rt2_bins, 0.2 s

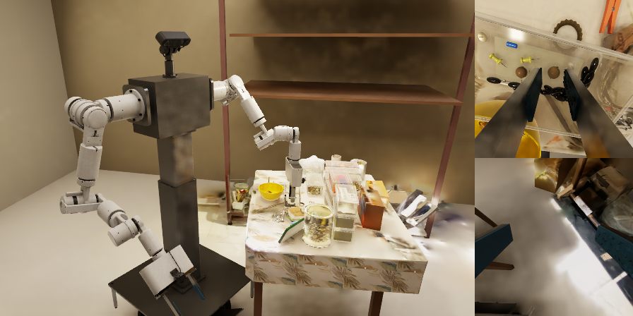R 513 -406 -54, 73 3 -68, 2 -100 -3, 94. L 460 306 33, 0 0 -100, 69 -72 0, 24. Base. Camera 1168 -974 761, -59 73 -34, 78 63 0

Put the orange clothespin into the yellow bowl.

0 128 128 128 128 128 128 0 129 129 131 128 128 128 189 128 128 128
